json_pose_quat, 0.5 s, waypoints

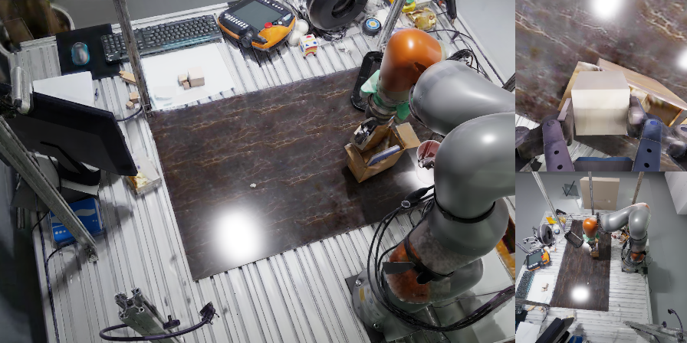R 454 -83 193, 4 1 -100, 52 -85 1, 51. Camera -88 536 1349, 40 -20 -89, -32 -94 7
{"arm": {"position": [0.454, -0.083, 0.193], "rotation": [0.000, -0.962, -0.271, -0.022], "gripper": 0.051}}

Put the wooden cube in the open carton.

{"arm": {"position": [0.446, -0.150, 0.177], "rotation": [-0.001, -0.998, -0.062, -0.027], "gripper": 0.010}}
